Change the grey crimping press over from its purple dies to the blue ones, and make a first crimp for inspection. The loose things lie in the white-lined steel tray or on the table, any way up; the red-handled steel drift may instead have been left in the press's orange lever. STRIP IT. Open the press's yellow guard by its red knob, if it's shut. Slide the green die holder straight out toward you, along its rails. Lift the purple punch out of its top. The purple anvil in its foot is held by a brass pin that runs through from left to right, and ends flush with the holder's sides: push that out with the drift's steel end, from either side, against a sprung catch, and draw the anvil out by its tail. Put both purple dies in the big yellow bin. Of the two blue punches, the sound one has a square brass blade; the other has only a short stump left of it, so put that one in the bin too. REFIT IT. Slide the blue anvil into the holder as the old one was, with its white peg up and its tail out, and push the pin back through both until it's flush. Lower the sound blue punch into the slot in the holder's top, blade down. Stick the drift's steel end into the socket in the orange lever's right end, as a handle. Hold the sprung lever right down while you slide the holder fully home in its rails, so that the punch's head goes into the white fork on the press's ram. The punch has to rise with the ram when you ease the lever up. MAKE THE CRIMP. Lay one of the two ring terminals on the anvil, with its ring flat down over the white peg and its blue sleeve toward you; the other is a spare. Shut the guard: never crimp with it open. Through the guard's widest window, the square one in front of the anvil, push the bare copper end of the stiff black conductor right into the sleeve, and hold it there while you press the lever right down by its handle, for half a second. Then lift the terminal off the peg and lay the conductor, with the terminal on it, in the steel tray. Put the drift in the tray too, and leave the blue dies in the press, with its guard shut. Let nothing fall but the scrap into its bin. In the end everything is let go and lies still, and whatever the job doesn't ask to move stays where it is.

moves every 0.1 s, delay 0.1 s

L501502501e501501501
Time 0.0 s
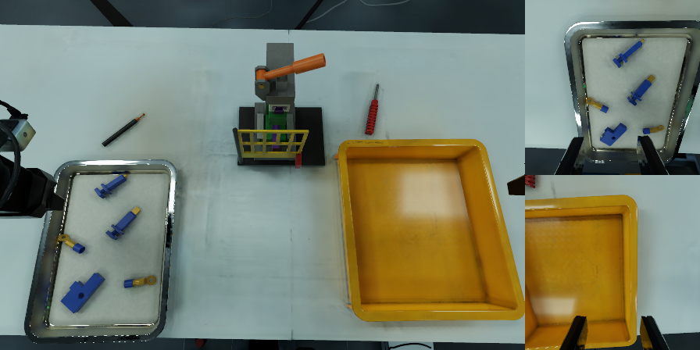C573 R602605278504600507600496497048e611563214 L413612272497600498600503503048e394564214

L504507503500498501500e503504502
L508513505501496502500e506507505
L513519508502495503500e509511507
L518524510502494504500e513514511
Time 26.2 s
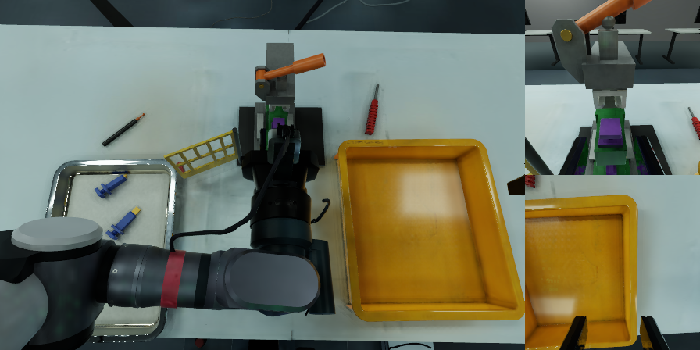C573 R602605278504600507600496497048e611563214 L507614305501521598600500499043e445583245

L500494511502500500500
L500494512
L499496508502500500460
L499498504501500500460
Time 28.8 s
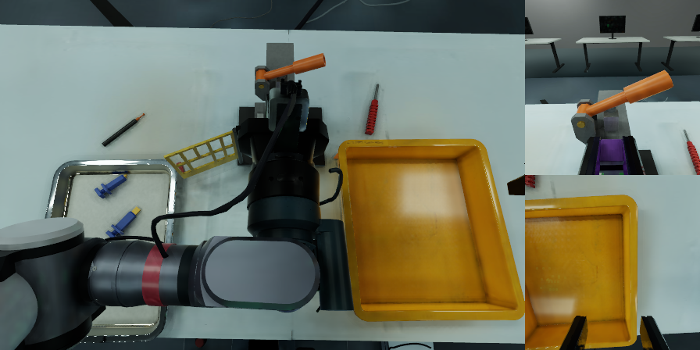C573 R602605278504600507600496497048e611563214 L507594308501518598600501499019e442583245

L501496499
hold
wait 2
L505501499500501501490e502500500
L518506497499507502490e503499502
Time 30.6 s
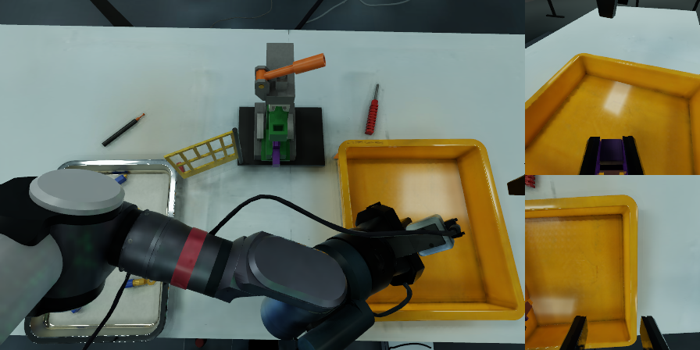C573 R602605278504600507600496497048e611563214 L563623262582548532536502407019e451576257

L503508482498509502490e503497504
L501504493499503501490e502499502
L501501498
hold
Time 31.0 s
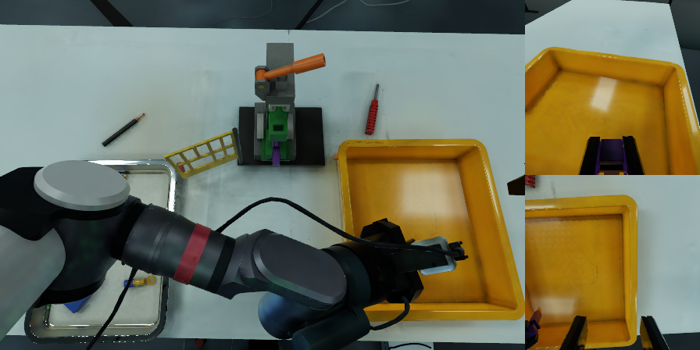C573 R602605278504600507600496497048e611563214 L564626255584550522525500403019e452575258

hold
hold
L500500499500501500514
L500500500500501500513
L500500500500500500511
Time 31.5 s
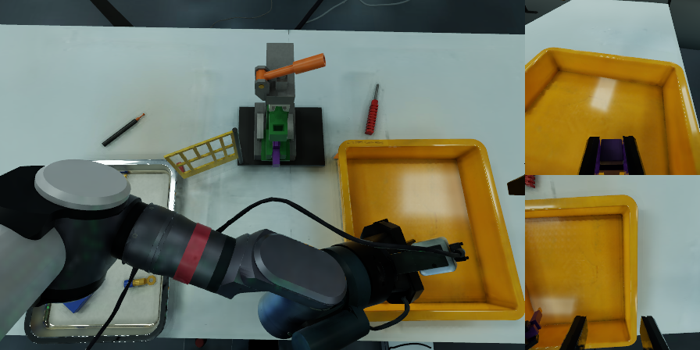C573 R602605278504600507600496497048e611563214 L564625255584550521525500403025e452575259

hold
hold
hold
hold
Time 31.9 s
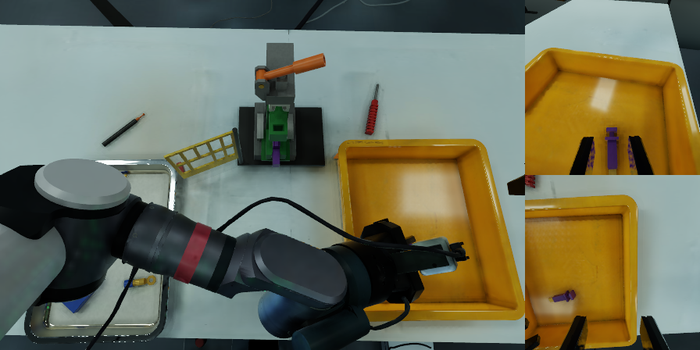C573 R602605278504600507600496497048e611563214 L564625255584550521525500403031e451575259

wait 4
L487502501e488499502
L460503502e463497504
L438502502e442492505
L446500500e450491502
L474499499e476495500
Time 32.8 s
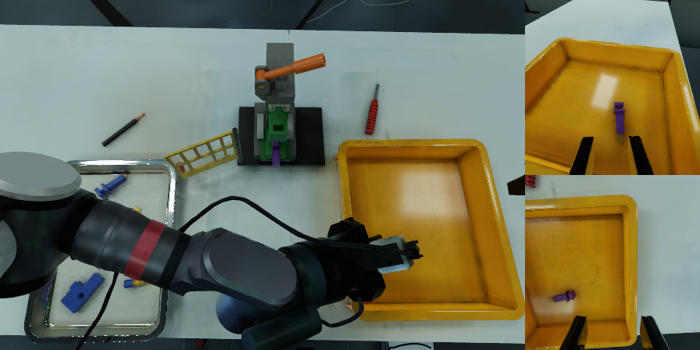C573 R602605278504600507600496497048e611563214 L548626256584550522525500403031e439573260

L495498499
L500499499
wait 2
R498505506501502501500e498503503
R492518524504507502500e491511512
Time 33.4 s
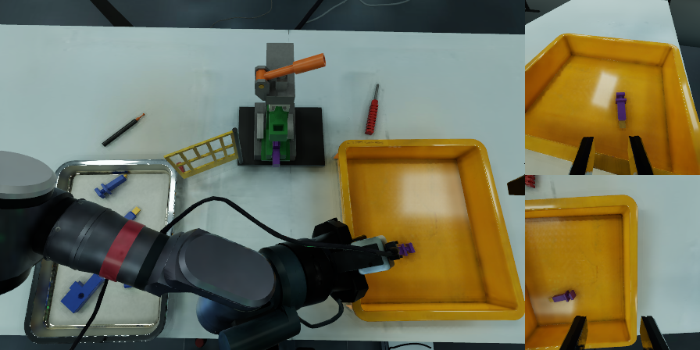C573 R602605278504600507600496496048e611563215 L544626255584550521525500403031e433572260

R481534545508513503500e481520524
R468545562510515503500e471526534
R456550571512513501500e463526543
R444546574513509499500e458522546
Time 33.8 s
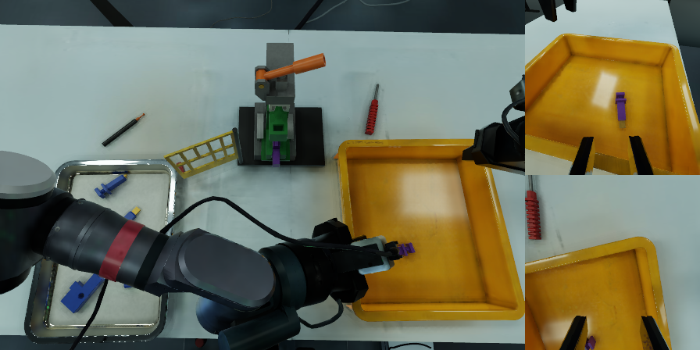C573 R594620298504598519597500477048e603570224 L544626255584550521525500403031e433572260

R436537570514503497500e456516546
R436525563514499496500e459509542
R444514549512497496500e466504533
R464506530508496496500e478501521
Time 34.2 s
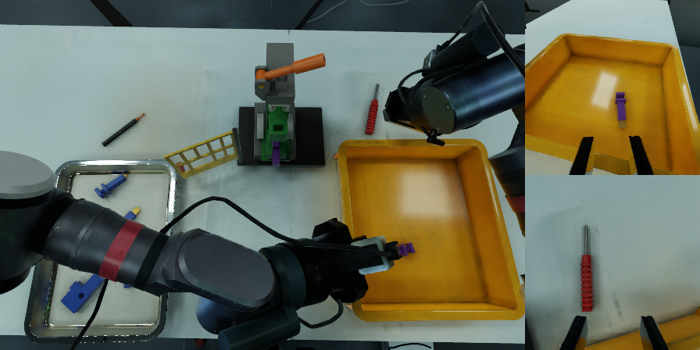C573 R570633325510592538596501472048e587576241 L544626255584550521525500403031e433572260

R484502512503498498500e491500508
R498501502
hold
hold
